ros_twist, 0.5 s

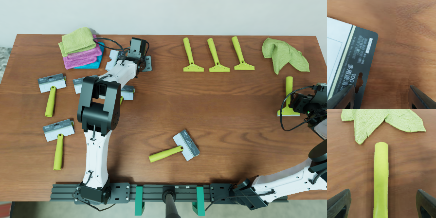R 385 -558 84, 82 -15 -55, -18 -98 -1, 66. L 575 123 21, 57 -10 -82, 2 -99 14, 52. Camera 64 34 794, 34 -1 -94, 0 -100 1

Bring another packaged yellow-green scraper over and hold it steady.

right_twist: {linear: {x: 0.000, y: 0.000, z: 0.000}, angular: {x: 0.00, y: 0.00, z: 0.00}}
right_gripper: {position: 0.066}
left_twist: {linear: {x: -0.274, y: 0.112, z: 0.089}, angular: {x: 0.13, y: -0.06, z: -0.27}}
left_gripper: {position: 0.052}
